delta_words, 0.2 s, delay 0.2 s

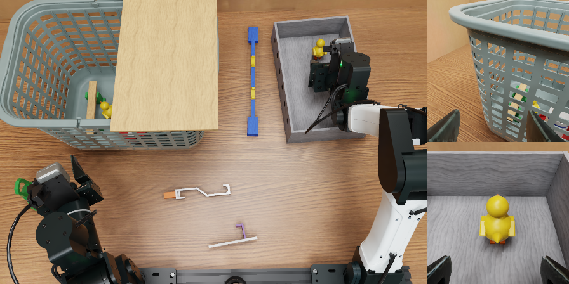R 264 832 520, -7 50 86, 100 0 8, 67. L -320 669 194, -43 18 89, 90 -3 44, 49. Camera 895, -3 94 34, 100 4 0

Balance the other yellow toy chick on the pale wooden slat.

R left 1 down 18 away 29 tipnear 1 cw 1 tipleft 1 open 1 L right 0 tipaway 0 open 1
